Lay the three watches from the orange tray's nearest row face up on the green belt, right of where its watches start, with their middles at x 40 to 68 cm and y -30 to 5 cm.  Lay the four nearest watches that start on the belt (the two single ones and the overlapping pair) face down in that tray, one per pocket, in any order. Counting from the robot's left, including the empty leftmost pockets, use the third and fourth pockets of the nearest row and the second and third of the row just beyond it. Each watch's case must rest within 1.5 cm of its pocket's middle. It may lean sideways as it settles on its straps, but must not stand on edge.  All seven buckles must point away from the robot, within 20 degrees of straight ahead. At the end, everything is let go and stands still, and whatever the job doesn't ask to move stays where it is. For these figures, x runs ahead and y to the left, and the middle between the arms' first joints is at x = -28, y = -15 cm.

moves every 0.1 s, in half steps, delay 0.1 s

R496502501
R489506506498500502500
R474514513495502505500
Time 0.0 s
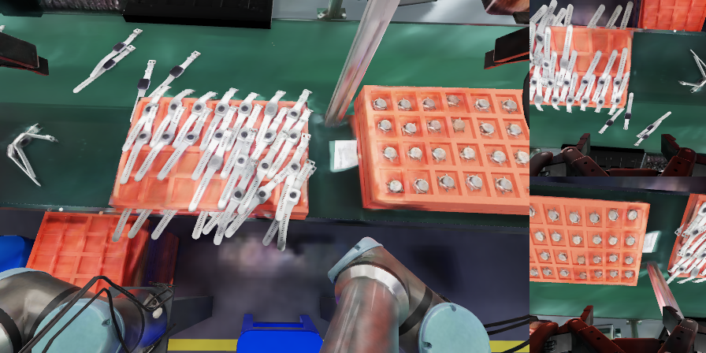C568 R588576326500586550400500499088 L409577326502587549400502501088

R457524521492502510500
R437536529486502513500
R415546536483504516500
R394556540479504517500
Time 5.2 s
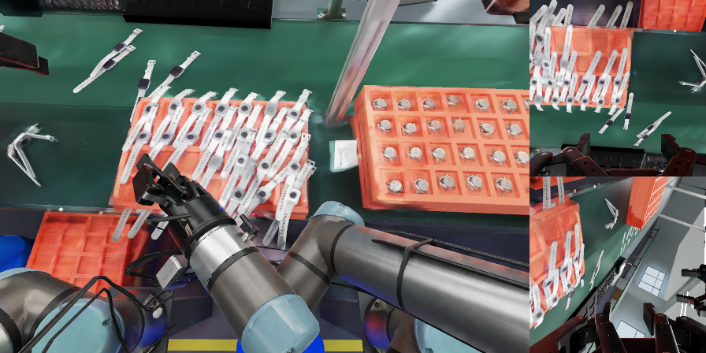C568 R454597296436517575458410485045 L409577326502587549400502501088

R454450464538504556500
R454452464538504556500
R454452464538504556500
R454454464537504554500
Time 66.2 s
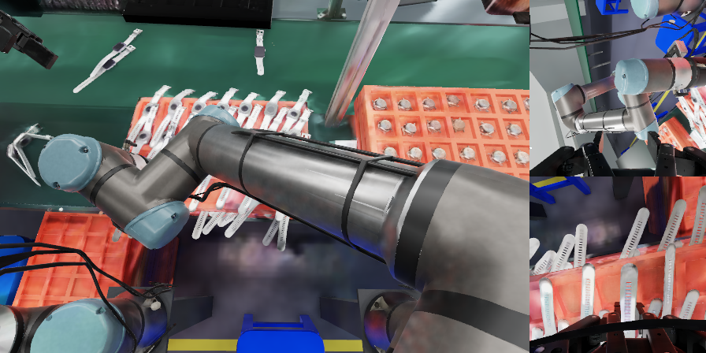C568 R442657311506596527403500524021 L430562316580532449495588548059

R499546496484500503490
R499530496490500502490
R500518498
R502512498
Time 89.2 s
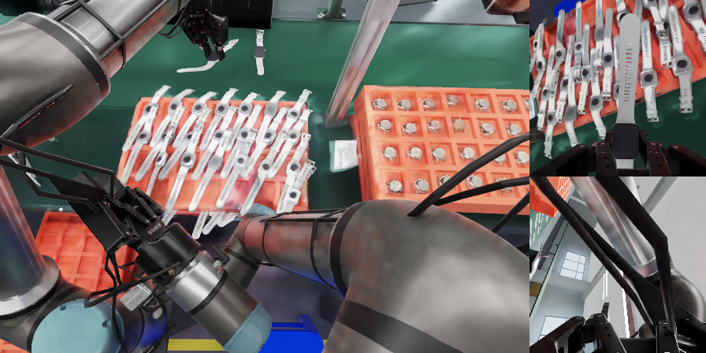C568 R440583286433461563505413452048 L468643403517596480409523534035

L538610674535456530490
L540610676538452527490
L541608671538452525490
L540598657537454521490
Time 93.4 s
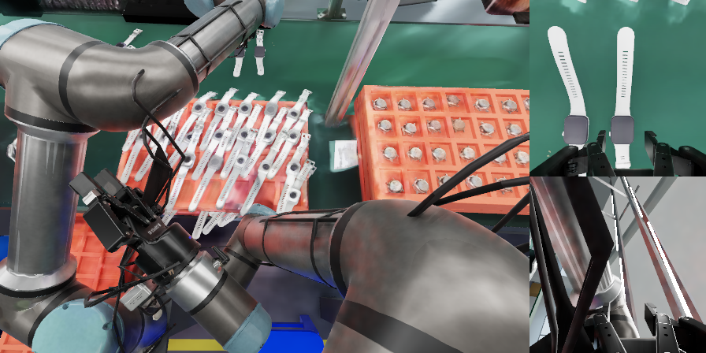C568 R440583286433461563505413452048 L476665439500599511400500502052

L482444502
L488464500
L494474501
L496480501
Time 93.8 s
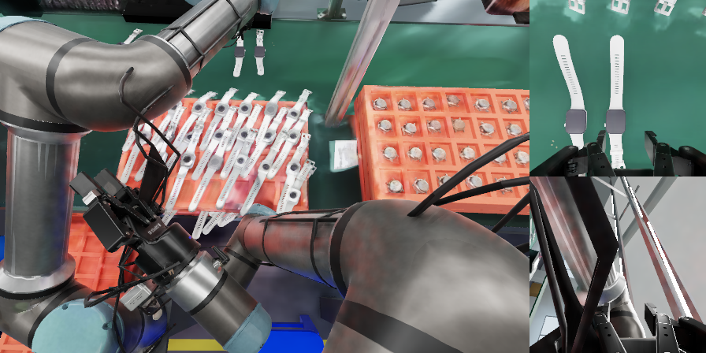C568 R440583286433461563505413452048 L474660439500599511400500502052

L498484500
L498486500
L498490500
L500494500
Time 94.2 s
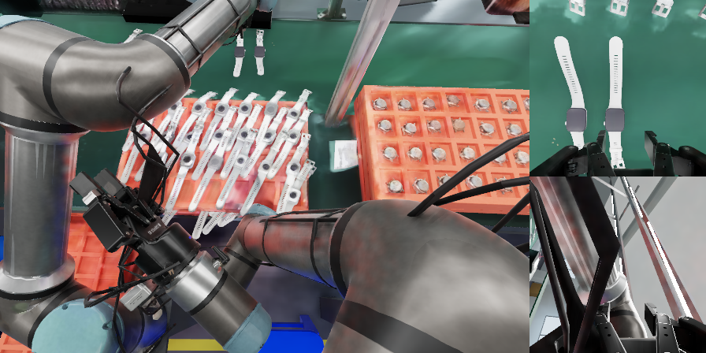C568 R440583286433461563505413452048 L474658439500599512400500502052

hold
hold
hold
L500504500
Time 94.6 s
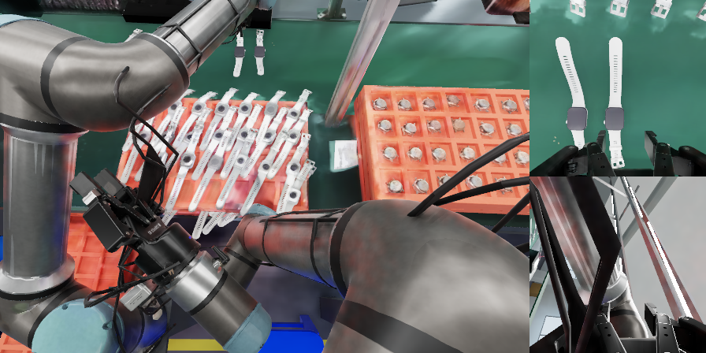C568 R440583286433461563505413452048 L474658439500599512400500502052

L500504500
L500504500
L500504500
L500504500
L500504500
L500504500
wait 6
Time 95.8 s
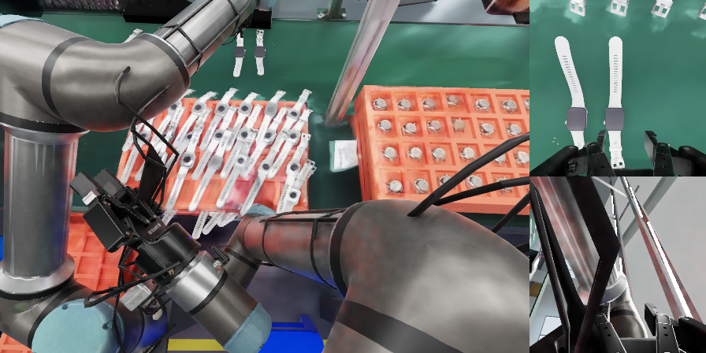C568 R440583286433461563505413452048 L474658439500599512400500502052

hold
L479500508
L422502530496504503500
L336506558495508503500
L237512580491514504500
L267512568493512504500
L199516567490514502500
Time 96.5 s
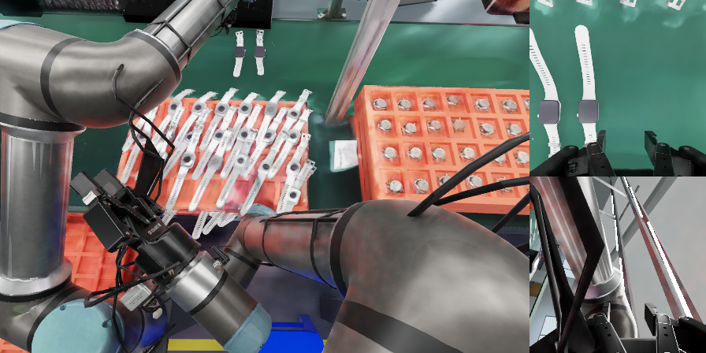C568 R440583286433461563505413452048 L453659447499600509400499505052

L270512545492512502500
L207516535490514500500
L274514522492510500500
L218518509490514500500
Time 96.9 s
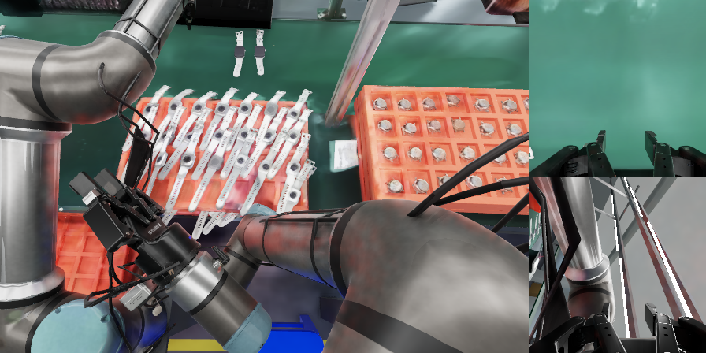C568 R440583286433461563505413452048 L418661453499600505401498511052

L284514501494510499500
L249516488492512500500
L248516476493512497500
L301514477494510499500
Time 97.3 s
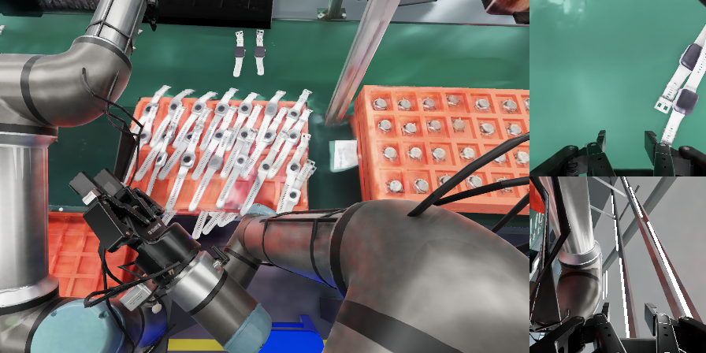C568 R440583286433461563505413452048 L393663453499600502401499515052

L336512476496508499500
L396508482498506498500
L436504488
L466502493
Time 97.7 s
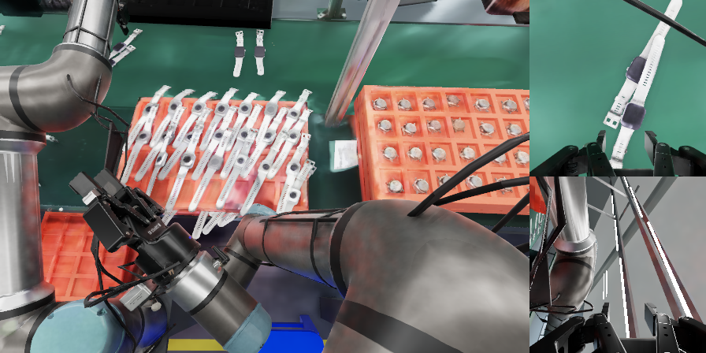C568 R440583286433461563505413452048 L374664450500600501402500519052

L483502497
L491502498
L496502499
hold
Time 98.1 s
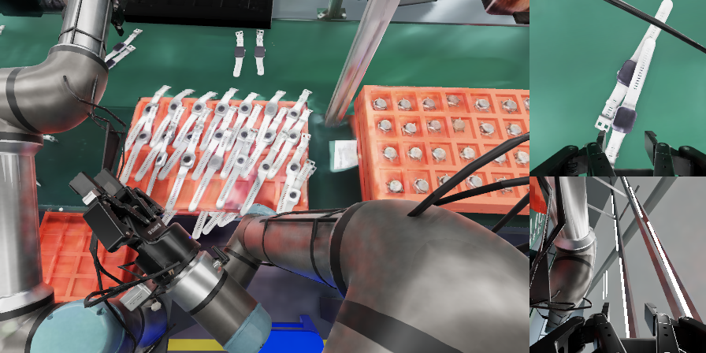C568 R440583286433461563505413452048 L372664450500600501402500519052

hold
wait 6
L502504500500506500500
L499520496500520500500
L500542492500538500500
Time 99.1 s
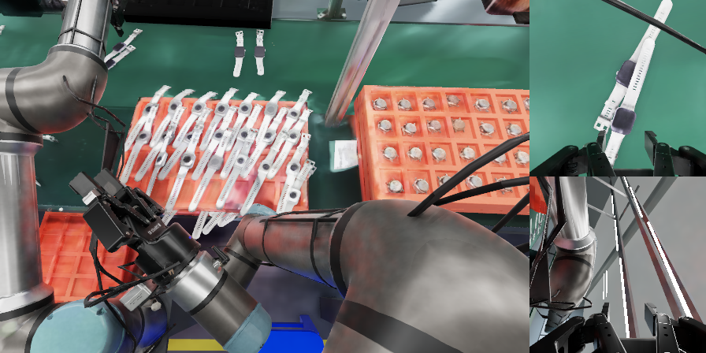C568 R440583286433461563505413452048 L372665449500600500402500520052

L499560484500554500500
L498568480500560500500
L498560480500554500500
L499542484500538500500
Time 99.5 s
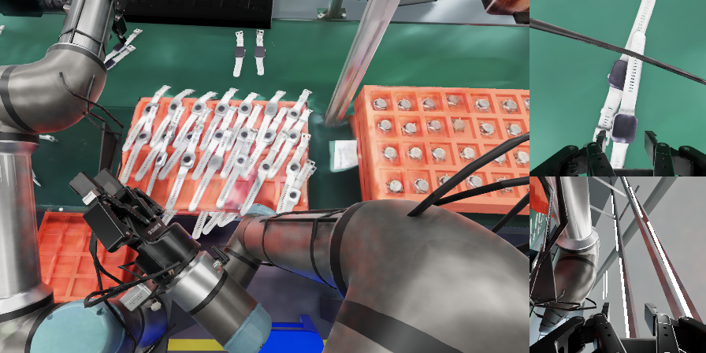C568 R440583286433461563505413452048 L372673448500600500409500541052

L498524490500524500500
L497512495500512500500
L497504496500506500500
hold
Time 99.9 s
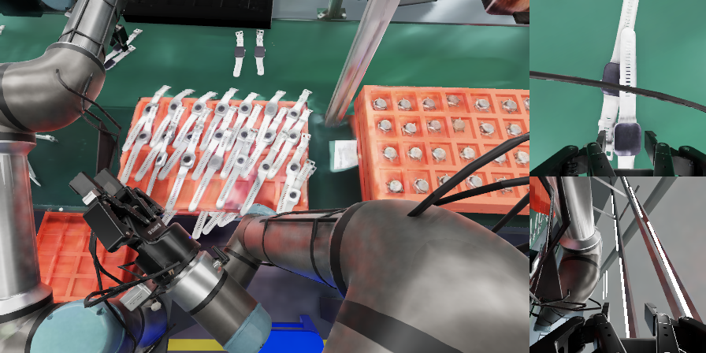C568 R440583286433461563505413452048 L372676446500600500413501550052

hold
L498496500
hold
hold
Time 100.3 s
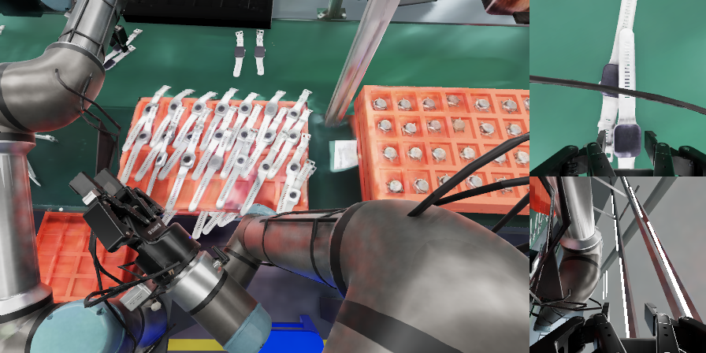C568 R440583286433461563505413452048 L372676446500600500413501550052

L500498500500500500460
L500498500500500500460
L500500500500500500460
hold
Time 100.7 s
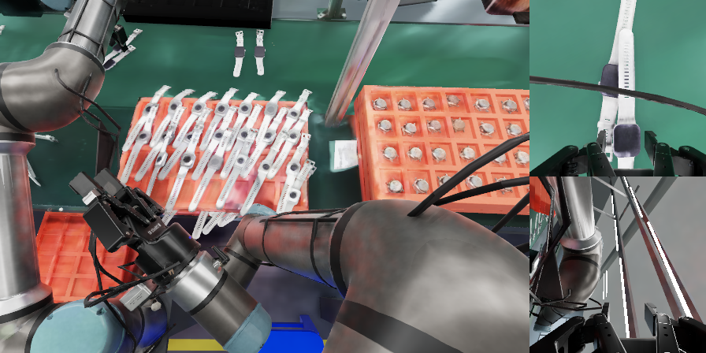C568 R440583286433461563505413452048 L372676446500600500413501550038

L500500500500500500460
L500500500500500500466
L500500500500500500466
L500500500500500500466
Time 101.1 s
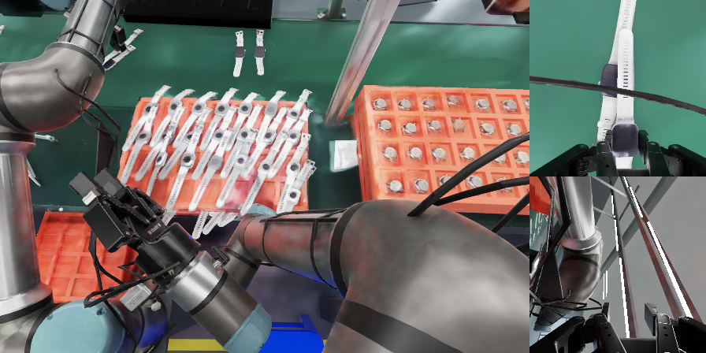C568 R440583286433461563505413452048 L372675446500600500413501550035

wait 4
L502478498
L503456495
L516428468498502492490
L531408443495504487490
L549400408491508477490
L560398382490510471490
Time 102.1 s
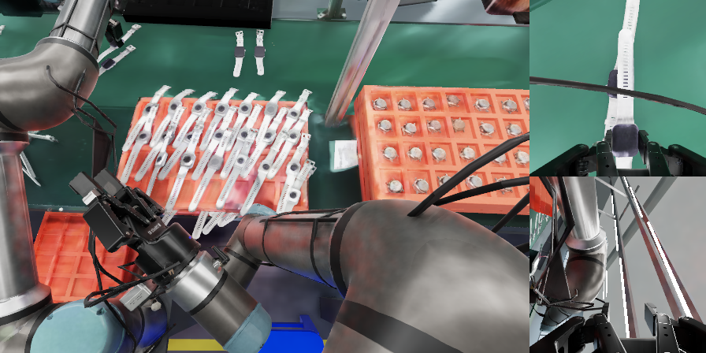C568 R440583286433461563505413452048 L374667442504600499414504551035

L569396366487510468490
L556422393490508473490
L559422388490508473490
L560422384490508471490
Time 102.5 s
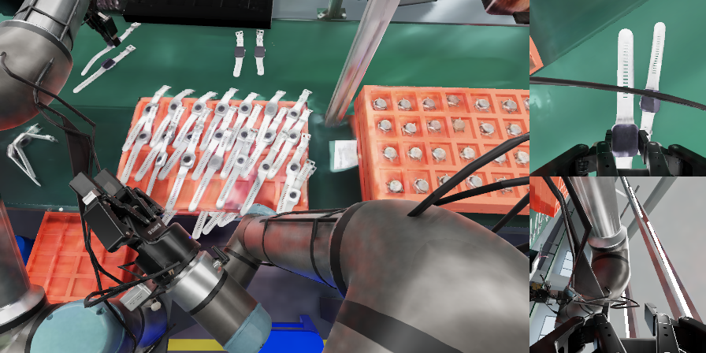C568 R440583286433461563505413452048 L381655428516599494417516554035

L565414370488510470490
L571406359487510466490
L555426389490508473490
L558424386490508473490
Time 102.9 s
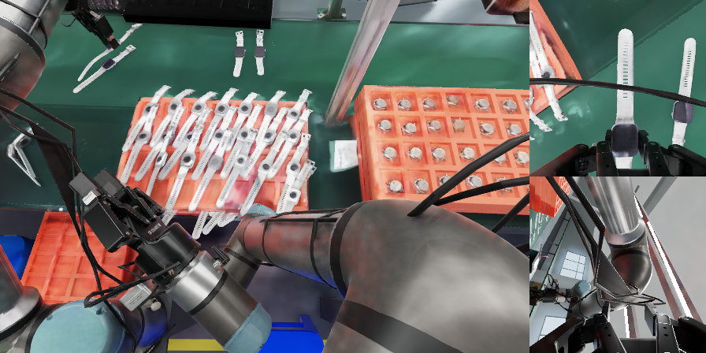C568 R440583286433461563505413452048 L389645413528595489422529556035

L560422384490510471490
L566414372488510470490
L572406361487512466490
L555426391489508474490
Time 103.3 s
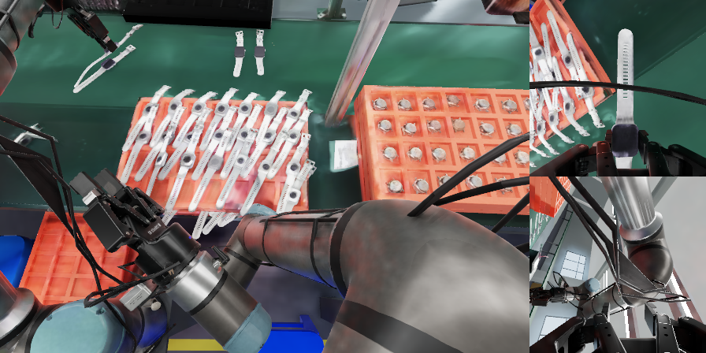C568 R440583286433461563505413452048 L397634397539590483430542558035

L557424388490508471490
L558420384490508471490
L566412372488510470490
L570404361487510466490
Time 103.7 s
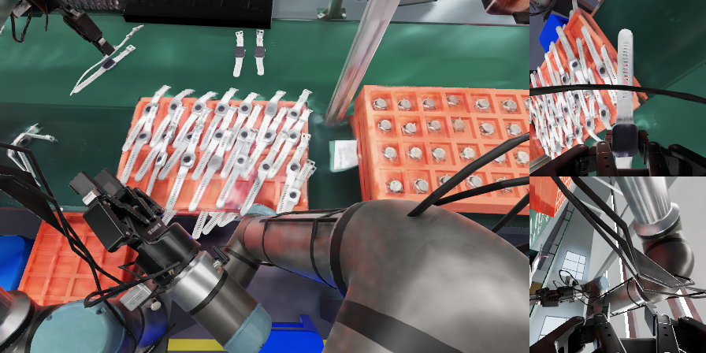C568 R440583286433461563505413452048 L403625385548585478436551558035

L555426391490508473490
L557424388490508473490
L558422384490508471490
L566412372488510470490
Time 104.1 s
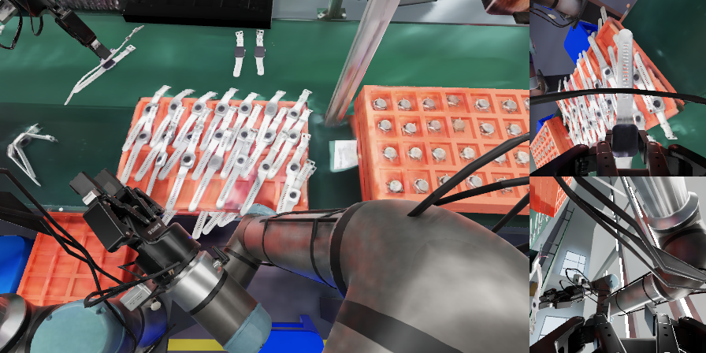C568 R440583286433461563505413452048 L410615371557578473445560558035

L572404361487512466490
L555426391489508474490
L559424388488508472490
L560422384488508472490
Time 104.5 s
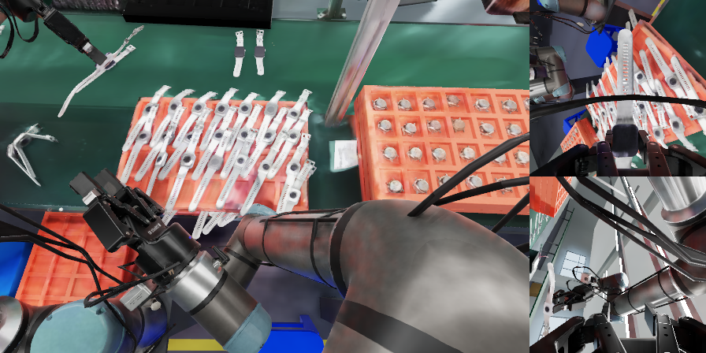C568 R440583286433461563505413452048 L418605356565569466456569557035

L566412372488510470490
L572404363487512466490
L556426393490508473490
L557424388490508473490
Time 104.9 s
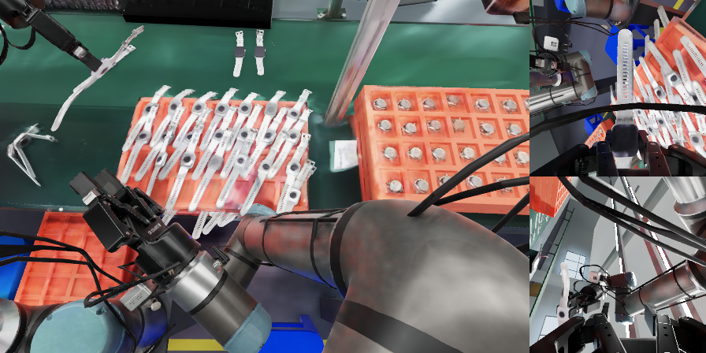C568 R440583286433461563505413452048 L426593340572557460468578554035

L558420386490508471490
L564412373488510470490
L570404363487512466490
L556426393490508473490
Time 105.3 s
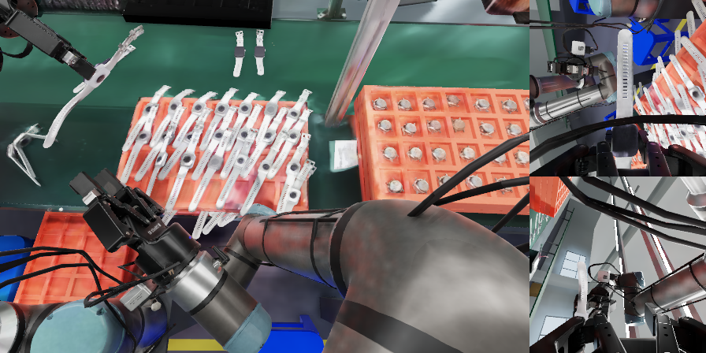C568 R440583286433461563505413452048 L432584327576548456479583552035

L557422388490508471490
L549432402491508475490
L548434406491508477490
L535452432492506483490
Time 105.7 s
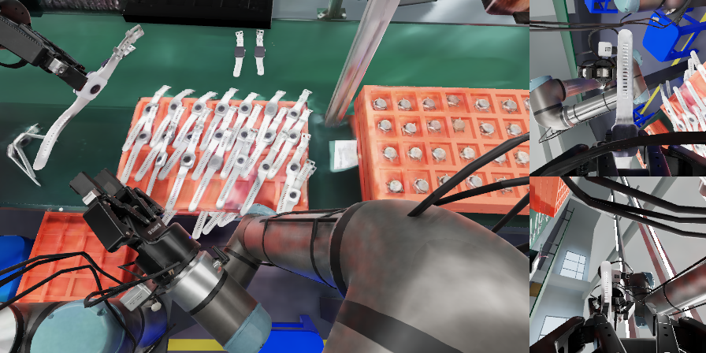C568 R440583286433461563505413452048 L439575314579537451490586550035

L523468454496504489490
L513484475497502495490
L508492488
L505498495
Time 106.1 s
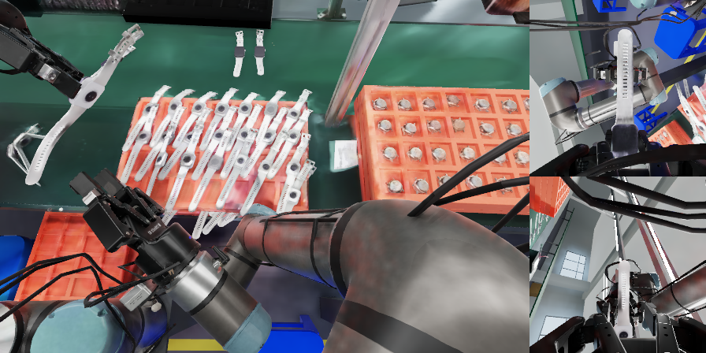C568 R440583286433461563505413452048 L442571309580533449495587548035

hold
hold
hold
hold
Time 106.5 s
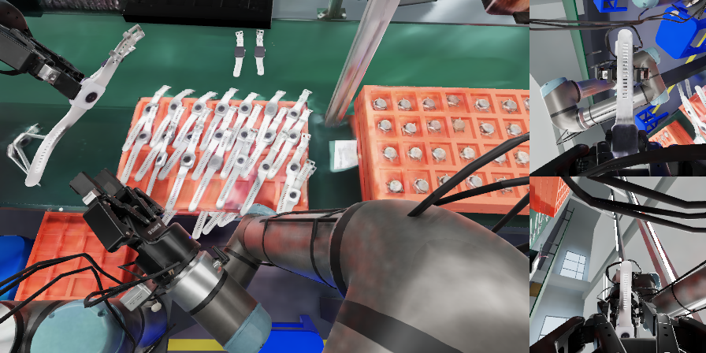C568 R440583286433461563505413452048 L442571308580533449495588548035

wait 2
R472488524
R423460565496502503500
R401446586496504503500
R412452577496504503500
R438466556
R464480534
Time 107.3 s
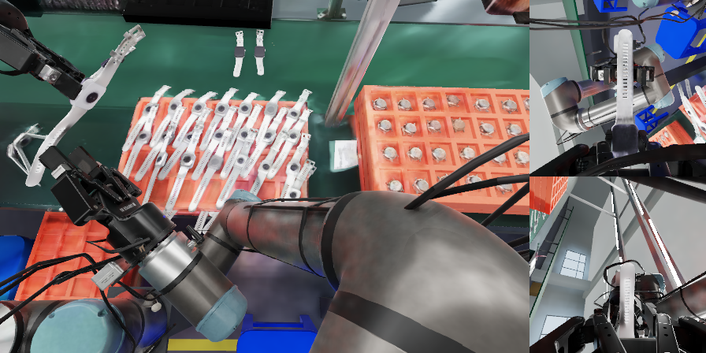C568 R430577295434461564506412453048 L442571309580533449495588548035

R483490518
R492496510
R497500505
hold
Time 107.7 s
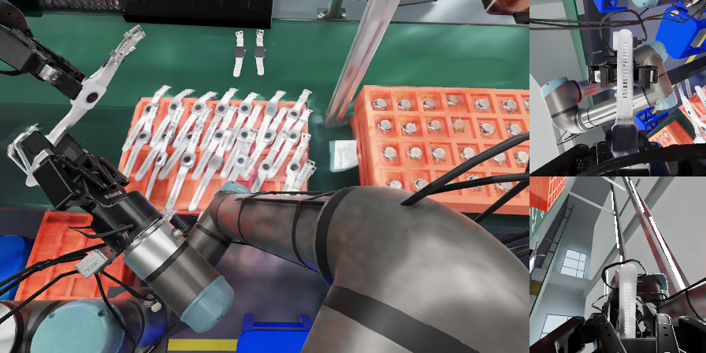C568 R428576297434461565506412453048 L442571309580533449495588548035

hold
hold
R502500500500500500460
R502500498500500500460
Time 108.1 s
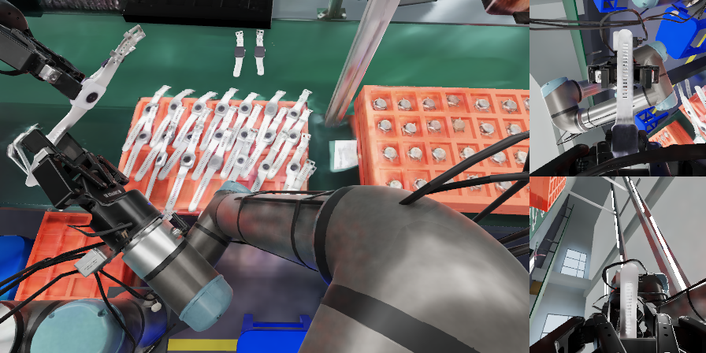C568 R427576297435461565506412453048 L442571309580533449495588548035

R502500498500500500460
hold
R500500498500500500465
R500498498500500500479
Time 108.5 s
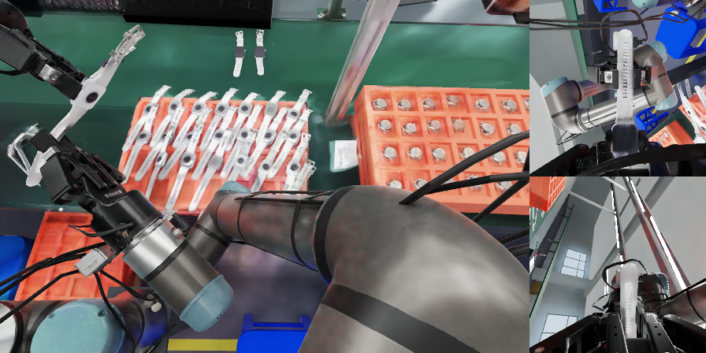C568 R428576297435461565506412453021 L442571309580533449495588548035

R500498498500500500479
R500498500500500500479 L500500498500500500524
L500500500500500500524
L496498501500500500524
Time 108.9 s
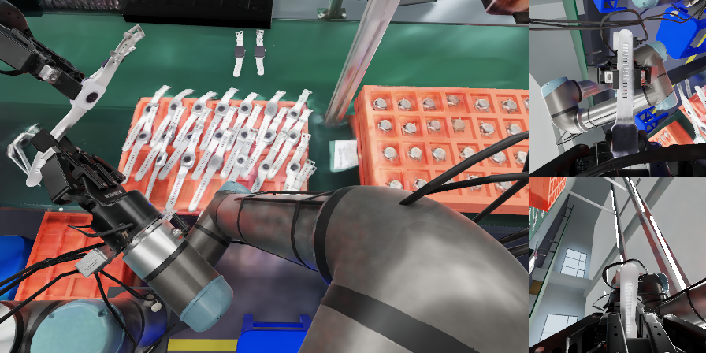C568 R428576297435461565506412453021 L442571309580533449495588548035

L495496503500500500524
L467474519500500500522
L442456536500500500507
L428444545
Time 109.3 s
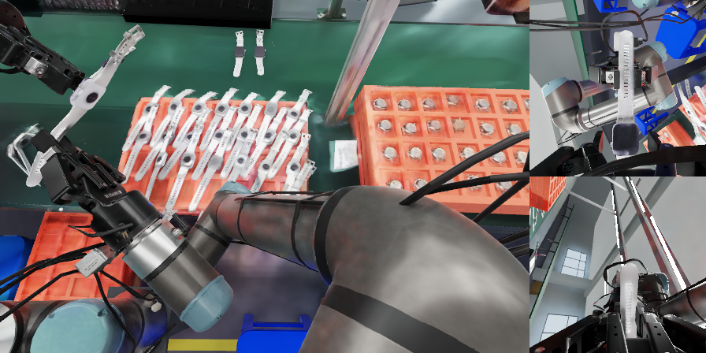C568 R428576297435461565505412453021 L439569310580533449495588548059

L421438551
L439452539
L457468527
L477482515
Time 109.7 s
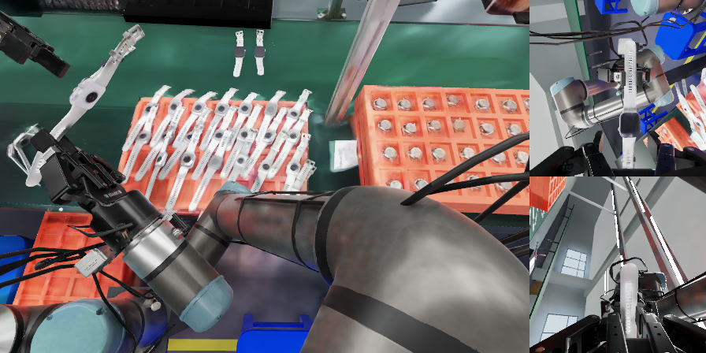C568 R428576297435461565505412453021 L431563315580533449495588548059

L487492507
L495498503
hold
hold
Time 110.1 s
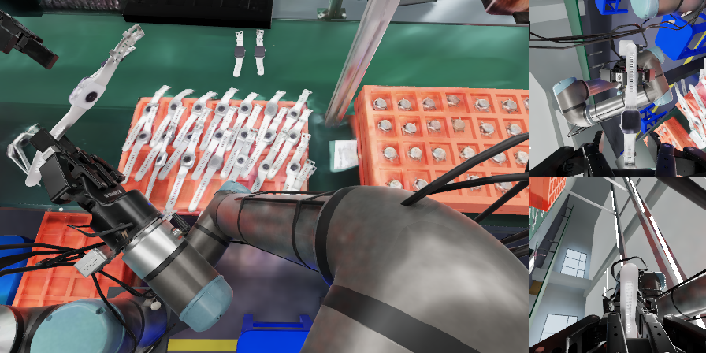C568 R428576297435461565506412453021 L430562316580533449495588548059

R498502500
R493506504497500496490
R486514509494500493490
R475524515491500487490
R466532521488500480490
R457542527485500475490
